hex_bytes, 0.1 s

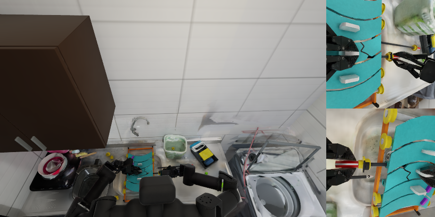R 43 1305 490, -46 84 29, -9 -37 93, 16. L -161 1269 482, 71 70 7, 9 0 -100, 8. Camera 1352, 2 72 70, 100 -3 0

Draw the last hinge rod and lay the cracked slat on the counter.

7D48067EF800800800FFF800800800800800800FFF
